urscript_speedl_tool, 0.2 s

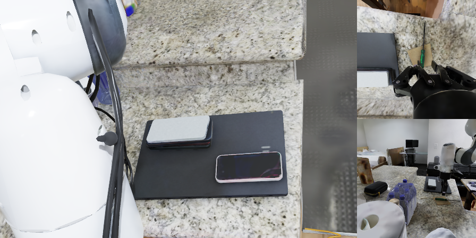R -407 709 652, -2 100 0, -99 -2 11, 44. Camera 789, -17 69 70, 97 24 0

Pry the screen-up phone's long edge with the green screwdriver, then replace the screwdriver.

speedl(in_tool([0.002, -0.001, -0.001, 0.00, -0.01, -0.01]), a=5)
rq_move(126)
